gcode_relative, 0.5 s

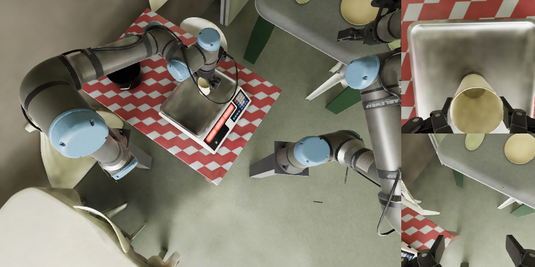R 369 -501 418, 46 -1 -89, -1 -100 0, 87. L 280 8 176, 0 0 -100, -50 -86 0, 66. Camera -200 -3 1112, 25 1 -97, 8 -100 1

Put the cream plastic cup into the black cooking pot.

T2 G91 G1 X13.0 Y43.2 Z46.9 A0.0 B0.0 C0.0 S25.2
